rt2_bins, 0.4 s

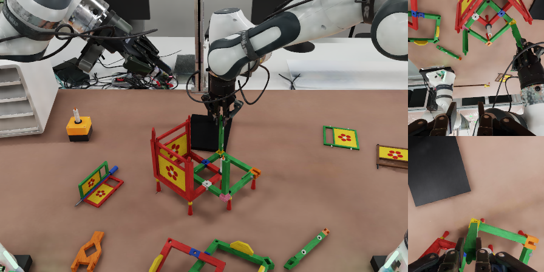R 431 -64 195, 4 0 -100, -43 -90 -1, 16. L 256 87 451, -5 -75 -66, 100 -8 2, 29. Camera -502 0 817, 81 -1 -59, 0 -100 1

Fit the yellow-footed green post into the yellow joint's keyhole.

0 128 128 128 128 128 96 254 128 128 128 128 128 128 167
